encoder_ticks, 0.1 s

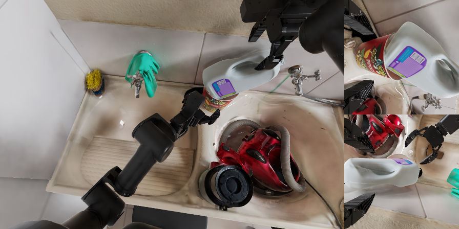R joints -102 -35 80 -74 3 27 96, 603 -202 356, 17 7 -98, 96 21 18, 96. L joints -17 1 -32 -113 9 56 0, 536 -99 136, 74 -54 -41, -59 -81 1, 105. Camera 174 13 757, 41 6 -91, 14 -99 0
883,1650,2954,1207,2086,2356,3138,96,1857,2065,1683,767,2145,2683,2044,105

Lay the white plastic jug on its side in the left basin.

841,1693,3014,1299,2070,2271,3147,96,1837,2091,1668,773,2202,2675,2088,105
